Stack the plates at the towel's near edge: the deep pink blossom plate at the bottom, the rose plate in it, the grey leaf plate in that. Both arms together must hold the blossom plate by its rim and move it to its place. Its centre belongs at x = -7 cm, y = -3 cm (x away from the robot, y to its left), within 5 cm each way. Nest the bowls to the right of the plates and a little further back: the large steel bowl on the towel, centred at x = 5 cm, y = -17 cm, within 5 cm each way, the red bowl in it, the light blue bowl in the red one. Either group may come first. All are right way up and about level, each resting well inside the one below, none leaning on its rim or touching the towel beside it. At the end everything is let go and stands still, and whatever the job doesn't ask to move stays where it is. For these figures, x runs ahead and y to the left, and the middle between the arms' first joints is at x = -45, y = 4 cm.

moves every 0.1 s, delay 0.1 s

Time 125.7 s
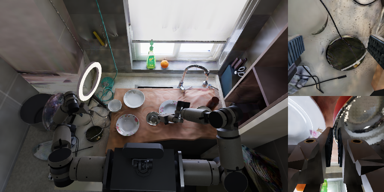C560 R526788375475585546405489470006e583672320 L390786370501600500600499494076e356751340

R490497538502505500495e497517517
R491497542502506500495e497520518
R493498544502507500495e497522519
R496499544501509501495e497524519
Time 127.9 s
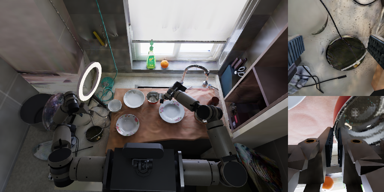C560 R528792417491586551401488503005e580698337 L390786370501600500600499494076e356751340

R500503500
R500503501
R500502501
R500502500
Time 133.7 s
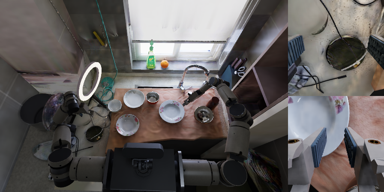C560 R578788395460591495582538543023e626701339 L390786370501600500600499494076e356751340

R509491495490518505500e514501496
R508492496491515504500e512501496
R506493497493512504500e509501497
R504496499495508503500e506500498
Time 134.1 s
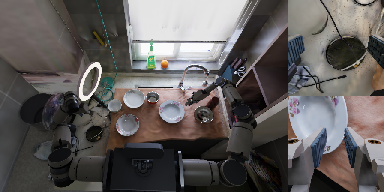C560 R581785393452587493586549517023e630701337 L390786370501600500600499494076e356751340

R503498499497504501500e503501499
Re502500499
hold
hold
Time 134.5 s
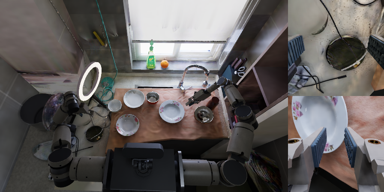C560 R582784393451587492586550513023e632702337 L390786370501600500600499494076e356749341

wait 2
L507492497501504502500e503492505
L519477490503513506500e510475514
L522467484504519511500e515462518
L514474487504515510500e513467514
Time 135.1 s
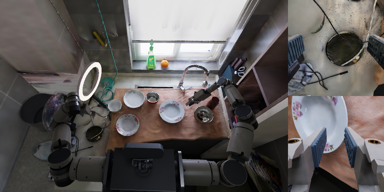C560 R582784393451587492586550513023e632702337 L396777366493600504597508477076e359744344

L505488495502506504500e505486505
L501497499
hold
hold
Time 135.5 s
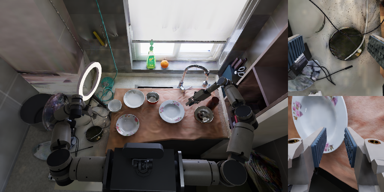C560 R582784393451587492586550513023e632702337 L397775364489599506595512472076e362738346

hold
L505502501500500499500e502501501
L520506505499499495500e508504503
L539511509497498490500e515509505
L556515512496497486500e522512507
L571516515496496483500e528515508
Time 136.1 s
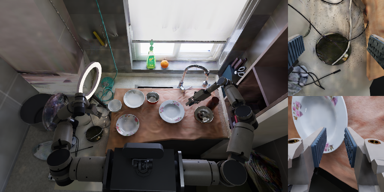C560 R582784393451587492586550513023e632702337 L414779368503600503597497476076e368741348

L582517518495495481500e534517507
L590517520495495480500e539519506
L595516521495494479500e542519504
L596515521496493480500e544519501
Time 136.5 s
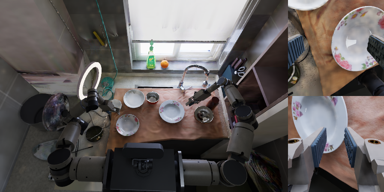C560 R582784393451587492586550513023e632702337 L453786376534594497593466486076e384748350

L593514520497492482500e546517498
L590513518497493483500e545515495
L584512516498493484500e544513493
L575511513499494486500e541511491
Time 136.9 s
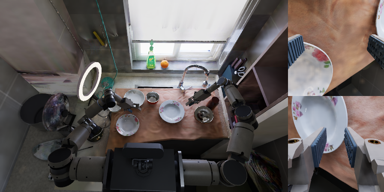C560 R582784393451587492586550513023e632702337 L492791384558582499582442498076e402755348

L566510509499495489500e537508491
L556508506500495491500e533505491
L544506504501497493500e525504491
L532505501501498495500e519502493
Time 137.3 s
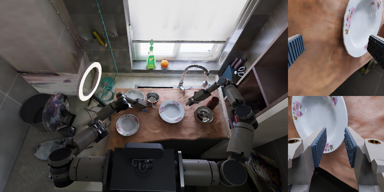C560 R582784393451587492586550513023e632702337 L517795387569572503572431503076e415758344

L518503500500499497500e511501496
L506502499e504500499
hold
hold
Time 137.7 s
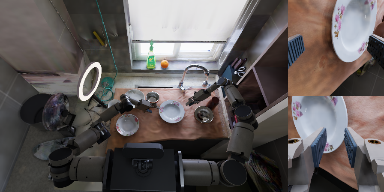C560 R582784393451587492586550513023e632702337 L521795387571571504570429504076e419758342

hold
hold
R500506500500500500506 L504503501500500500460
R499512500500500500506 L507507501500500500460
R499510500500500500505 L505506500500500500460
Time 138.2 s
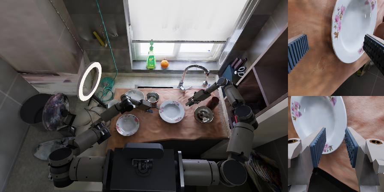C560 R581787393451587493586550513028e632703337 L523797387571571504570429504050e420757343

R499510500 L505506500500500500474e497493505
R499513500 L507507501500500500489e497491505
R499514499 L505508502
R498512499 L506506501
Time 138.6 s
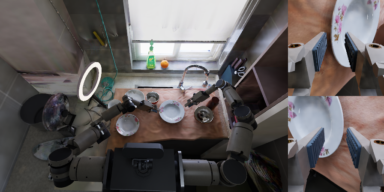C560 R581792393451587493586550513029e632705338 L525799387571571504570429504024e420756343

R499508500 L504504500
R498507500 L503503500
R496508499 L503503500
R495508499 L502503500e499495503
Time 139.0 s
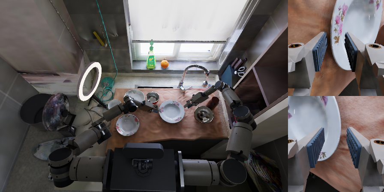C560 R580795393451587493586550513029e632707338 L527801387571571504570429505024e422755343

R496507499 L502502500e498495503
R497506499 L501502501
R497505499 L502502500
R497505499 L502502500
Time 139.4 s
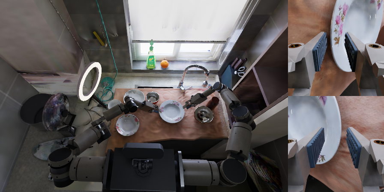C560 R579798393451587493586550513029e631708339 L528802387571571504570429504024e422754343

R497505499 L501502500
R498504500 L501501500
R498504500 L501501500
R498504499 L501501500
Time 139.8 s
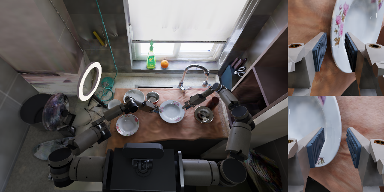C560 R578800393451587493586550513029e631709339 L528803387571571504570429504024e423754343

R498503499 L501501500
R498502500 L501501500
R498502500 L501501500
R499503500
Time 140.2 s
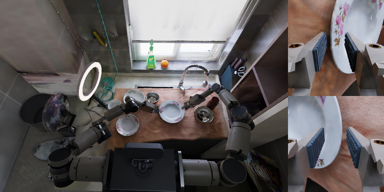C560 R577801392451587493586550513029e631709340 L528803387571571504570429504024e423754343

R499503499 L501501500
R499502499
R499502500 L501500500
R499502500 L501501500
